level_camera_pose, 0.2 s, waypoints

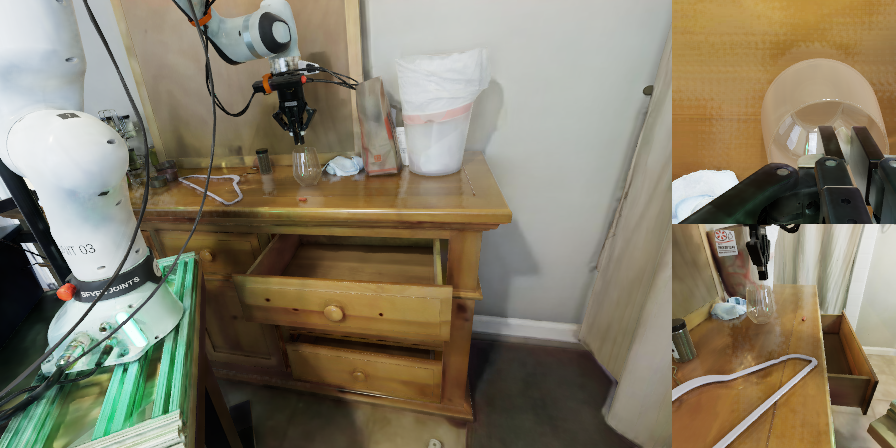R -132 204 977, 2 100 -3, -96 3 27, 12. Camera 348, -5 45 89, 99 11 0
R467551494502600497404503527012

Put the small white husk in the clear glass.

R469552498500600500403500525000
